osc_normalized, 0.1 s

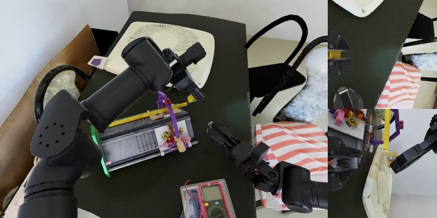R 479 -162 98, 88 46 -14, 47 -88 0, 22. L 584 -121 192, 11 -57 -81, -98 -18 -1, 14. Camera 142 78 750, 57 -8 -82, -13 -99 0

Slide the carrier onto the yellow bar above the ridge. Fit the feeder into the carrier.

[0.000, 0.000, 0.000, 0.000, 0.000, 0.000, 1.00, -0.006, -0.001, -0.018, 0.021, 0.002, 0.002, 1.00]
